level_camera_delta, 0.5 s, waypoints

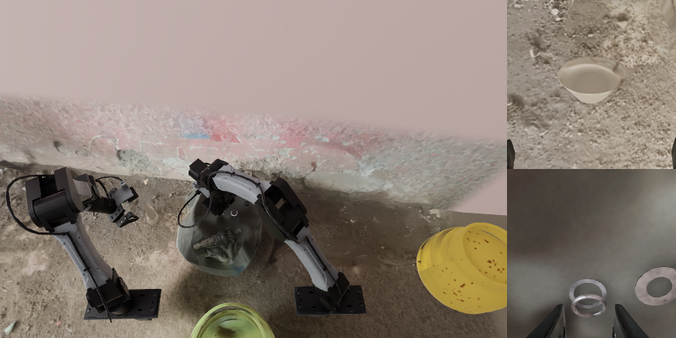R -88 968 448, 1 100 -1, 65 0 76, 30. L -454 1068 493, 40 87 29, 61 -1 -79, 97. Camera 1232, 2 84 54, 100 -3 0

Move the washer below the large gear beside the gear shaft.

R506512494499500499499 L500500500500500500501
